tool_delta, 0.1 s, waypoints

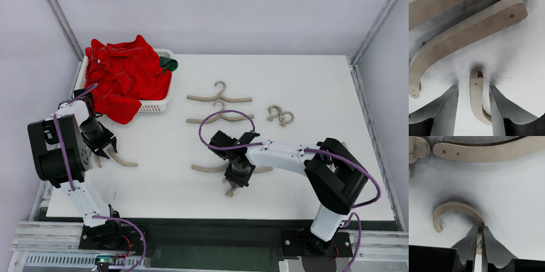R 94 929 333, 9 99 14, 87 -1 -49, 7. L -347 934 455, -1 100 1, 69 0 72, 33. Camera 947, -1 87 48, 100 1 0

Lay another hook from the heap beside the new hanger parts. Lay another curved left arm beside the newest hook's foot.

R499500500501500499493 L497499500500497501501
